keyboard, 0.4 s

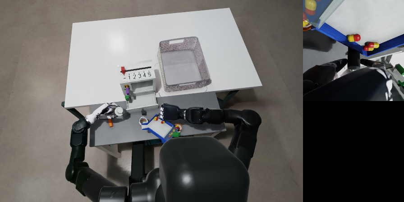R 45 913 323, -29 92 28, -96 -27 -12, 23, tips -15 83 173, -17 131 182, -23 96 122, -42 99 120, -60 102 115. L -201 890 330, 98 -5 -21, 20 -6 98, 40, tips -4 93 170, -6 150 180, 4 105 117, 24 109 118, 42 111 116. Camera 1043, -2 91 40, 100 2 0

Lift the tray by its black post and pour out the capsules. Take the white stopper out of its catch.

R> d4 f1 w6 k6 j5 x23 L> x40
